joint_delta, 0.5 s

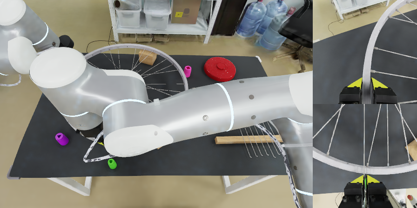R joints 17 -79 40 96 -69 3 101, 397 171 115, 0 -4 -100, -2 -100 4, 4. L joints 3 -45 15 73 31 50 22, 797 388 84, 32 -13 -94, -39 -92 0, 14. Camera 150 15 722, 56 -4 -83, -1 -100 4

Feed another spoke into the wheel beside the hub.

R477499479465458526453496 L500500500500500500500486
